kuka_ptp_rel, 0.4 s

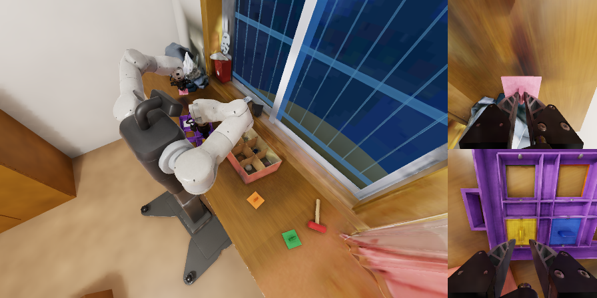R joints 5 -100 -28 -84 19 32 60, 312 131 60, 7 -5 -100, 54 84 0, 30. L joints -29 -33 69 -64 8 -22 -41, 473 591 122, 20 32 -93, -85 53 0, 7. Camera -110 -435 913, 41 40 -82, 70 -71 0

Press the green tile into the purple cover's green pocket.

R: PTP_REL {A1 1.19, A2 1.23, A3 2.65, A4 -1.41, A5 -1.20, A6 0.61, A7 2.78}
R: GRIP(29.7)
L: GRIP(0.0)
